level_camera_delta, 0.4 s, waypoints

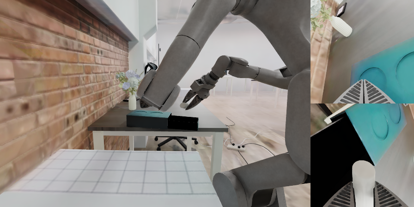R 182 219 1105, -49 73 47, -46 -68 57, 32. L -76 219 1103, -30 54 79, 75 65 -15, 0. Camera 336, 0 18 98, 100 0 0

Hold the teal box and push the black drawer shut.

R467517467511479473468 L488526531501500500500
